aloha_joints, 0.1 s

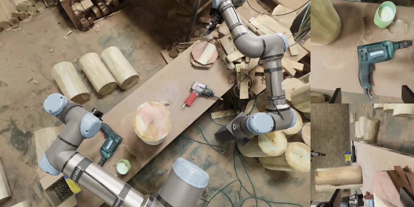R joints -119 -159 -29 -150 146 -72, 642 -571 125, -5 98 -21, 1 -21 -98, 87. L joints -71 -101 -78 -101 91 189, 537 363 323, -17 -3 -99, -15 99 0, 87. Camera 247 224 1224, 20 -17 -96, -65 -76 0
[-1.248, -1.761, -1.355, -1.767, 1.592, 3.299, 1.00, -2.074, -2.777, -0.511, -2.616, 2.550, -1.256, 0.99]

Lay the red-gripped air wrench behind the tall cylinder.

[-1.316, -1.782, -1.360, -1.729, 1.628, 3.356, 1.00, -2.074, -2.777, -0.512, -2.616, 2.550, -1.256, 1.00]
